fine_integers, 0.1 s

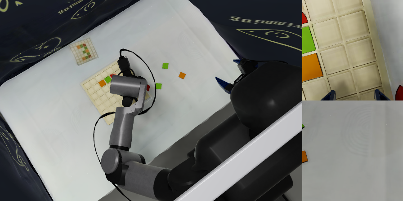R 244 -215 126, 80 13 -58, 13 -99 -4, 102. L 440 117 50, 25 -16 -96, -27 -96 9, 34. Camera 89 283 1415, 18 -14 -97, -60 -80 0
24353,-21478,12564,-27057,-1490,-13896,10220,44037,11735,4962,29610,-3912,4053,3408

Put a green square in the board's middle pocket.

24353,-21477,12564,-27057,-1490,-13896,10220,40015,7376,5178,28516,-7892,4975,3403
